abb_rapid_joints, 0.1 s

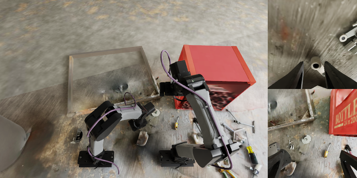R joints 15 75 91 -79 7 13, 277 -177 309, 47 -1 -88, 0 -100 1, 90. L joints -53 105 59 -45 0 -78, 180 -9 22, -2 1 -100, 43 -90 -1, 33. Camera -135 32 929, 56 -2 -83, -1 -100 2
T_ROB_R: MoveAbsJ [14.9,74.8,90.9,-78.8,7.1,12.9], vmax, fine, tool0;
T_ROB_R: g_MoveTo 89.6;
T_ROB_L: MoveAbsJ [-52.6,105.2,59.2,-45.0,0.4,-78.2], vmax, fine, tool0;
T_ROB_L: g_MoveTo 32.6;

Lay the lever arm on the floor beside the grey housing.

T_ROB_L: MoveAbsJ [-52.7,105.1,59.1,-44.5,0.4,-77.8], vmax, fine, tool0;
T_ROB_L: g_MoveTo 32.4;
